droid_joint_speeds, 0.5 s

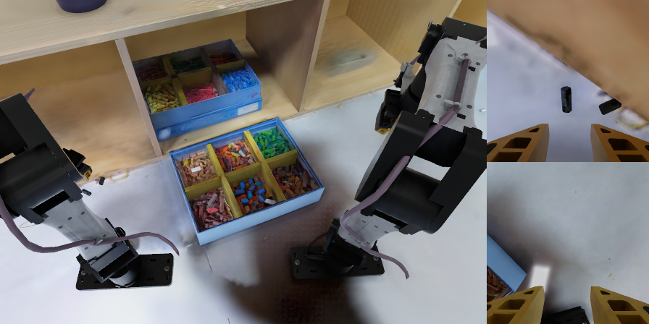R joints -33 77 77 -80 -3 -13, 213 -355 207, 17 -5 -98, -33 -94 -1, 34. L joints 39 87 50 -50 8 -20, 207 369 51, 12 -7 -99, 85 -51 14, 29. Camera -207 -5 710, 57 -4 -82, -5 -100 1

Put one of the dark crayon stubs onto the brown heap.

[-0.02, 0.01, -0.16, 0.14, 0.00, 0.01, 0.64, 0.00, 0.00, 0.00, 0.00, 0.00, 0.00, 0.69]
